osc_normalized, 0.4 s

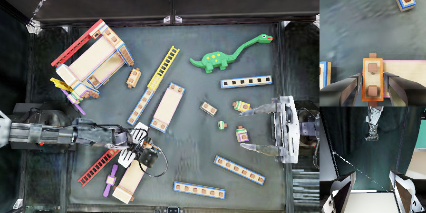R -7 -162 361, -2 98 20, -100 -2 0, 60. L -78 94 55, -23 -43 -87, -88 47 0, 31. Camera -6 5 862, 10 6 -99, 0 -100 -6

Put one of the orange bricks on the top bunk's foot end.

[0.000, 0.000, 0.000, 0.000, 0.000, 0.000, -1.00, 0.005, 0.010, -0.017, 0.065, 0.024, 0.003, 1.00]
